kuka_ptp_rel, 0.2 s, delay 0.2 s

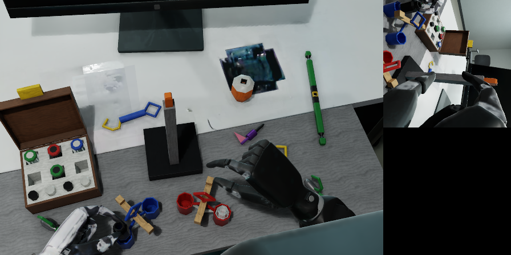R joints -20 -29 37 -28 -48 4 -11, 358 -12 220, 47 81 -35, 30 22 93, 36, tips 3 86 173, 5 145 186, -7 91 119, -27 92 121, -46 95 119. L joints -5 48 -16 -24 -18 17 -13, 336 172 101, -9 -96 -27, 100 -9 0, 18, tips 14 107 163, 16 150 170, 22 103 108, 41 105 108, 58 110 104. Camera 107 80 868, 47 -10 -88, -20 -98 0

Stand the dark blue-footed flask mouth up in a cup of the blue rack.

R: GRIP(41.8)
L: PTP_REL {A1 -0.19, A2 0.66, A3 -1.56, A4 0.47, A5 -0.50, A6 -1.03, A7 1.67}
L: GRIP(6.3)
